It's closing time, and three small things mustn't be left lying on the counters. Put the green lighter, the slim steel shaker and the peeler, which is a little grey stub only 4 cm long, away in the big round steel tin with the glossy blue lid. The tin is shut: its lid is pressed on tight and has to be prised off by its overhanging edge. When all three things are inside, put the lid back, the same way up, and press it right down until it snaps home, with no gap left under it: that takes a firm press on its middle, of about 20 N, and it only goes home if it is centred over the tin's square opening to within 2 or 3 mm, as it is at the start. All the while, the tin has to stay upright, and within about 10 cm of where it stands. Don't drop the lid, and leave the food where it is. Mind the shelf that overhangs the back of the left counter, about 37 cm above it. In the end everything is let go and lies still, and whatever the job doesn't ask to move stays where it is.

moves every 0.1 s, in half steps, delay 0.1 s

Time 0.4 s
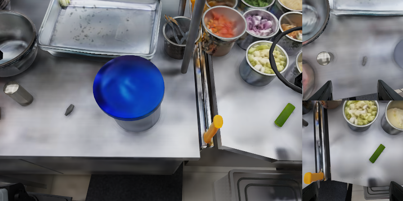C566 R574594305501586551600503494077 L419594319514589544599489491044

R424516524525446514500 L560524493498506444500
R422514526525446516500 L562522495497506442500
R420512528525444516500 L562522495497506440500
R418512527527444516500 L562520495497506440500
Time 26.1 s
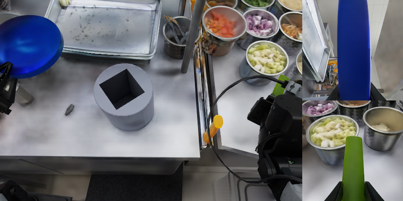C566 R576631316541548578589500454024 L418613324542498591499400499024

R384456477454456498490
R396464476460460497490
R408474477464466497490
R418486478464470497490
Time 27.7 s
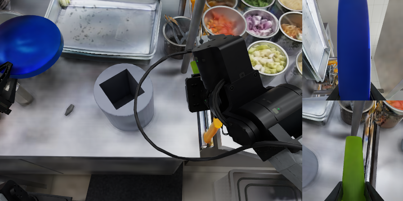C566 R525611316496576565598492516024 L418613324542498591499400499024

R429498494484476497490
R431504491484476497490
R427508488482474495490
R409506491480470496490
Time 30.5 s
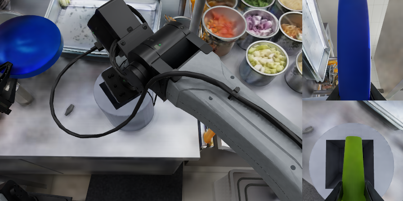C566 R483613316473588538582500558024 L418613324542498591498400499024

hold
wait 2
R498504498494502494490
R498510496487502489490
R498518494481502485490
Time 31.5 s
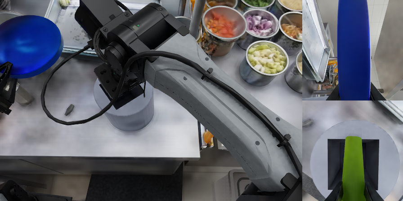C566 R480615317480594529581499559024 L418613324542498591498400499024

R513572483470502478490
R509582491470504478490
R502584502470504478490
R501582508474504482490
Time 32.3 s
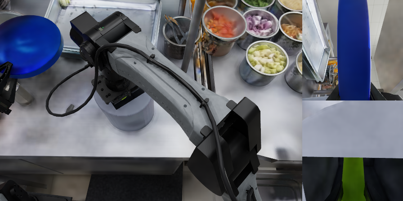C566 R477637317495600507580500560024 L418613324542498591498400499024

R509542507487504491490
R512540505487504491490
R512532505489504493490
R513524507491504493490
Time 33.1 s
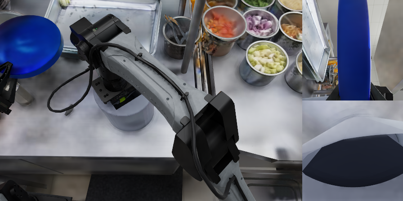C566 R476644318500600500581500559024 L418613324542498591498400499024

R508520505496502496490
R508514505
R508514503498502498514
R506514504498502498507
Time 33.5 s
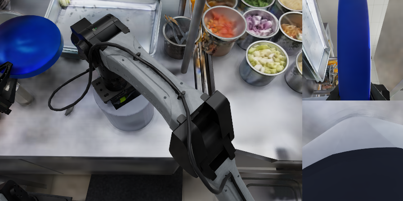C566 R477645319501600499581500559025 L418613324542498591498400499024

R506514504
R504514496
R507514493496500496500
R507510493496500496500
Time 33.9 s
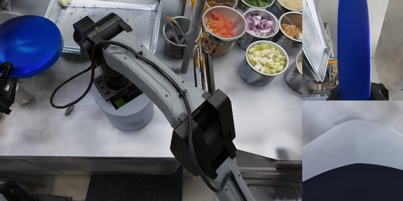C566 R477646320501600499582500558031 L418613324542498591498400499024

R504504498
hold
hold
hold
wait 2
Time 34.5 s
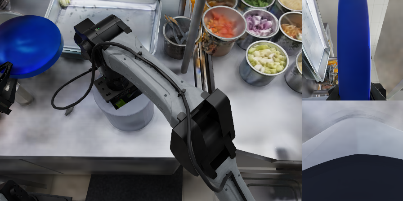C566 R477647320501600499581500558031 L418613324542498591498400499024

R504500498
R504500498
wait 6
R502470498506500504500
R502440498515500509500
R502432498517500511500
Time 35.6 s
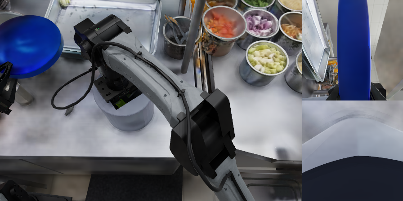C566 R477647320501600499581500558031 L418613324542498591498400499024

R502404500523500516500
R495382508532500524500
R491368511536500527500
R487386515534502525500
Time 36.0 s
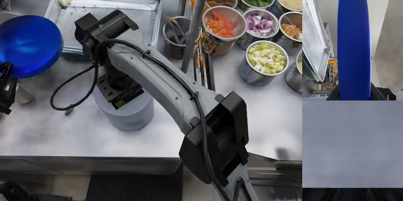C566 R479638318498600502581500558031 L418613324542498591498400499024

R489404511533508532509
R492422503529516538509
R494432498526526546506
R486426505527532556500
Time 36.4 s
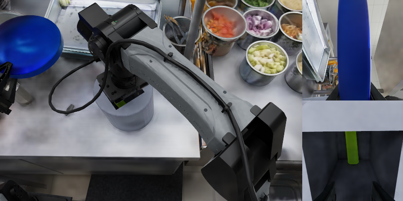C566 R482630314489599510583503555039 L418613324542498591498400499024

R477426510527536564500
R479432514525538566500
R479434516525538566500
R477430516525538568500
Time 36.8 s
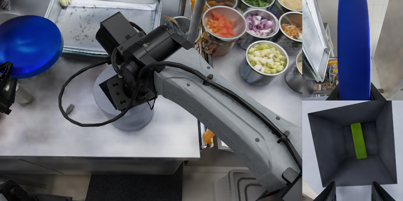C566 R484627310472594518589519542039 L418613324542498591498400499024

R477426516525538568500
R477424514525538568500
R479422516525538568500
R481422516525538568500
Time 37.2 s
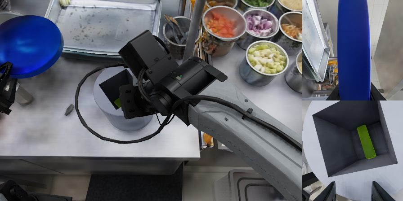C566 R486625306456585527589537528039 L418613324542498591498400499024

R483422515524538570500
R485420515524538570500
R485420513524538570500
R487418513526538570500
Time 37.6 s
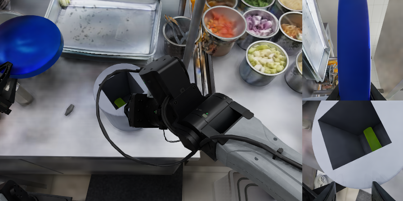C566 R487625304445575537583553516039 L418613324542498591498400499024

R489416511526538570500 L524502494500512500490
R489414509526538570500 L545504488500524500490
R491414507528538570500 L573508482500538500490
R494414506528538572500 L594510476500550500490
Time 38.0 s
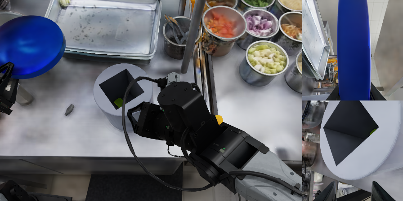C566 R489625301437561548571570505039 L420613324546498589499400499024

R495414514525532558500 L574510478498540500490
R497412516525532560500 L574508476500542502490
R499410512527534562500 L580506474500544502490
R501420508524528554500 L567506479500538502490
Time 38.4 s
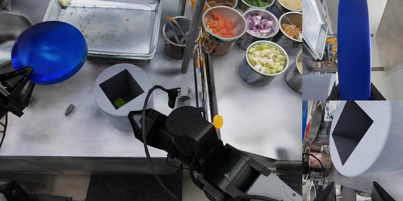C566 R490624299435547559558582499039 L431614322563499577498400500024

R506420506523530556500 L570502476502540502490
R509414507523534562500 L576498478504544502490
R508420503522528554500 L565496481504536502490
R512420501521532559500 L569492480506540502490
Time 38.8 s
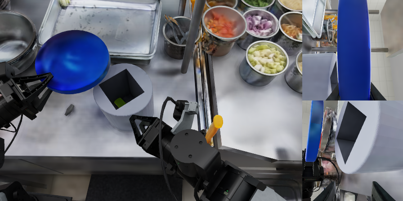C566 R491625297435537567546589496039 L442617319578500563498400503024

R516416503523534562500 L569486480510540501490
R516422501521530559500 L563486485508536501490
R518422505519530557500 L557488483508534501490
R519420507519528557500 L549484486508530501490
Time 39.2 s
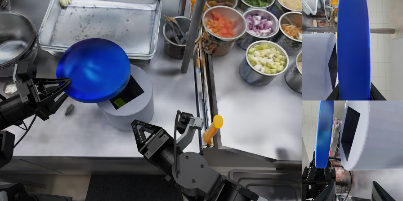C566 R492624295439525575533594495039 L452618316588500548498400503024

R516428503518526553500 L551488486506530500490
R518436501516524549500 L545490488506526500490
R516432503514520545500 L531490491504520500490
R518432503513518543500 L525490492504516500490
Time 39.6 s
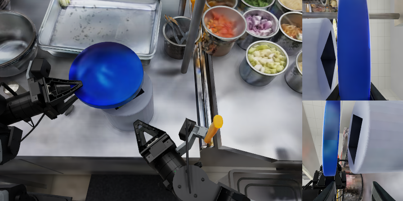C566 R493623294443516580521598495039 L458618315593499536498400502024

R518436503513516539500 L524488494504514500490
R516446499511514535500 L525492492504516500490
R514450497511514535500 L526494494502516500490
R514450497511512535500 L526494494502516500490
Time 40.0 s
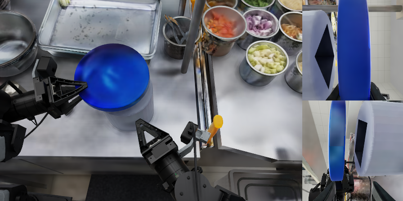C566 R493621294446510584514599497039 L461618314595499530498400501024

R516450497509512535500 L526492494502516500490
R516448499509510533500 L520492494502512500490
R514446501509510531500 L512492497502508500490
R512452501508508527500 L508494497502506500490
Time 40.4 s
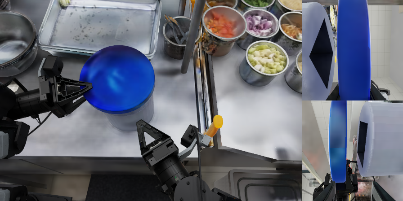C566 R494621293448507585509600497039 L464617313597499526498400501024

R512456499508506525500 L508494499
R510456499508504523500 L508494499
R508460497508504521500 L508494499
R506464498505502518500 L506496500
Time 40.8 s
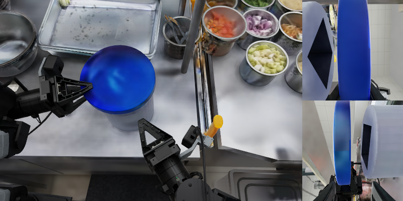C566 R495619293450504586505600498039 L464617313597499525498400500024

R504472498505502514500
R504484500503500508500
R502496500
hold
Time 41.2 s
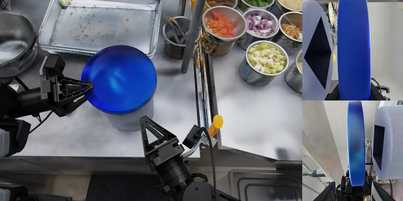C566 R496615293451498587497600501039 L465617313597499523498400500024

hold
R498504500
R498504500
R498504500
R498504500
R498504500
R498504500
R498504500
hold
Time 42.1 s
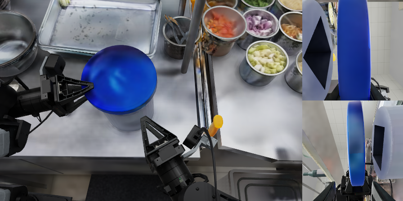C566 R496615293451498587497600501039 L465617313597499523498400500024

hold
hold
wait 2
R493502513
R488506525
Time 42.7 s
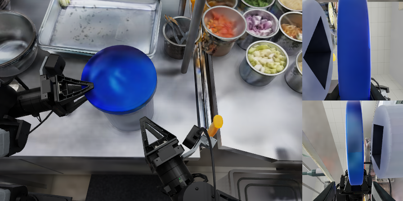C566 R495615293450499587498600500039 L465617313597499523498400500024

R483502533
R477486536504500506500
R474470532507498509500
R478468528507498511500
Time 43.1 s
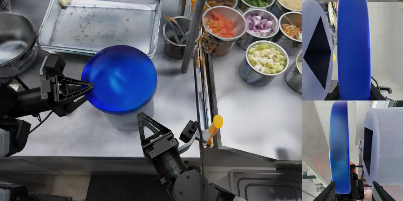C566 R494620297451503587503600498039 L465617313597499523498400500024

R482472526507500509500
R487474517505500508500
R489478517505500508500
R489478517505500508500
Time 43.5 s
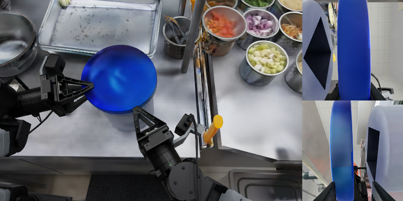C566 R491618300450502587501600499039 L465617313597499523498400500024

R489482519504500506500
R487482519504500506500
R489484517504500506500
R491484515504500506495
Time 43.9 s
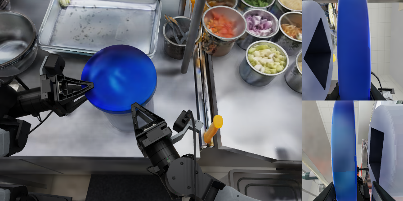C566 R490618302450501587501600499039 L465617313597499524498400500024

R495486510504502506495
R497486508502502504484
R497488508502502504484
R496494506500502500484
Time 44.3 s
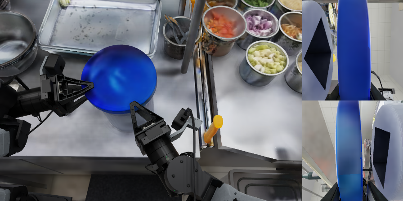C566 R490616303450499586498600501027 L465617313597499524498400500024

R498500506500502500485
R498498506500502500492
R498498506500502500492
R498498506500502500492
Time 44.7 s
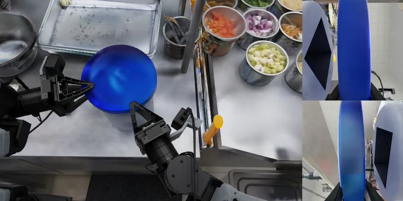C566 R490616303450498586498600501024 L465617313597499524498400500024

R498498504
L502498496
L502498496
L502500496
